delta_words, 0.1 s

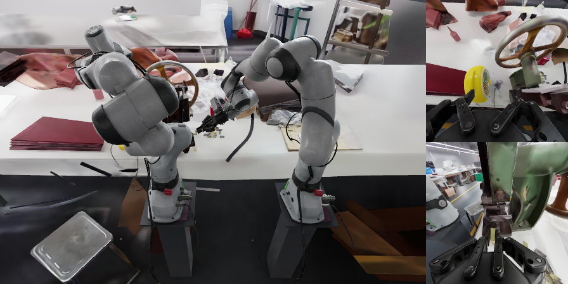R -72 848 1065, -84 52 -16, -15 5 99, 15. L -409 599 1072, 3 89 45, 100 -4 1, 88. Camera 966, 0 66 75, 100 0 0

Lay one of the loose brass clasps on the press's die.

R left 30 up 19 near 6 tipaway 2 ccw 5 tipleft 4 close 15
